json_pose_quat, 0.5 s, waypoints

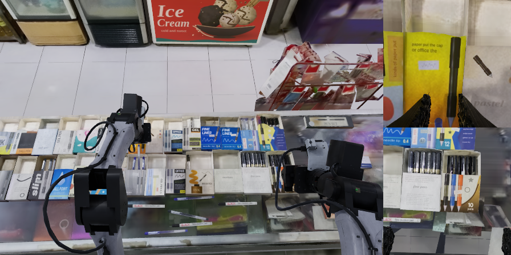R 272 -271 225, 47 2 -88, 0 -100 -2, 93. L 483 211 58, 30 1 -95, 3 -100 0, 26. Camera 40 48 934, 48 -3 -88, -4 -100 1
{"right": {"position": [0.272, -0.271, 0.225], "rotation": [0.011, -0.970, 0.002, -0.244], "gripper": 0.093}, "left": {"position": [0.483, 0.211, 0.058], "rotation": [0.005, -0.988, -0.014, -0.152], "gripper": 0.026}}

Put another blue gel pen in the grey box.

{"right": {"gripper": 0.094}, "left": {"position": [0.480, 0.211, 0.057], "rotation": [0.006, -0.989, -0.014, -0.148], "gripper": 0.002}}
